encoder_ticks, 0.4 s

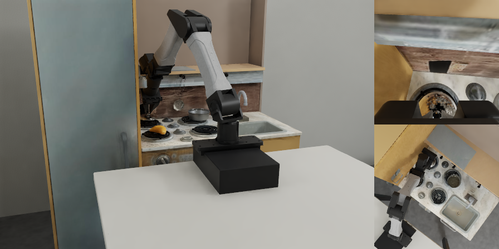R joints 18 126 78 4 8 8, 508 149 63, 72 9 -69, 11 -99 -1, 13. Camera -961 382 426, 93 -25 -27, -26 -97 0
2257,3480,2940,2090,2144,2142,13

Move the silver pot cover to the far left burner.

2261,3506,2938,2106,2151,2142,34
